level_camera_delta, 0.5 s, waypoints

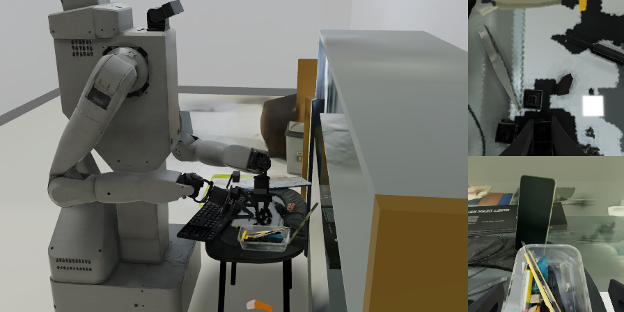R 56 739 1509, 93 36 -9, -10 0 -100, 89. L 99 863 1688, -4 88 -48, -100 1 10, 15. Camera 877, 0 34 94, 100 0 0

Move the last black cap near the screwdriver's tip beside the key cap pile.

L498500497500500500496
